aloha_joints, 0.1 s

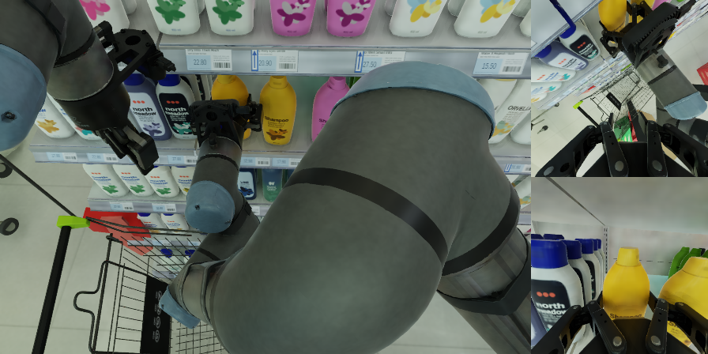R joints -29 -142 -101 39 32 15, 648 114 121, 98 0 -21, 2 -100 9, 79. L joints -82 -80 -115 -75 90 42, 417 233 224, 0 0 -100, -56 -83 0, 53. Camera 132 4 656, 51 4 -86, 5 -100 -2
[-1.423, -1.388, -2.011, -1.314, 1.573, 0.731, 0.60, -0.503, -2.477, -1.762, 0.676, 0.550, 0.269, 0.90]

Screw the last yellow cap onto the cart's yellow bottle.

[-1.458, -1.390, -1.988, -1.336, 1.573, 0.695, 0.60, -0.503, -2.477, -1.762, 0.677, 0.550, 0.269, 0.45]
